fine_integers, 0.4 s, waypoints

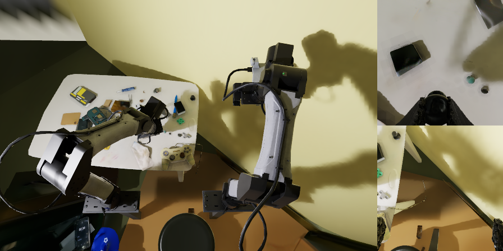R 278 -265 312, 47 3 -88, 1 -100 -3, 94. L 286 88 70, 38 0 -93, 25 -96 11, 20. Camera -137 -45 862, 49 -3 -87, -1 -100 3
27787,-26467,31206,-30193,-75,-7492,9400,28557,8825,6954,30008,4135,5874,1991

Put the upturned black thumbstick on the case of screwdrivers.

27785,-26465,31210,-30192,-75,-7494,9400,30312,13403,12482,29229,4165,8188,1648
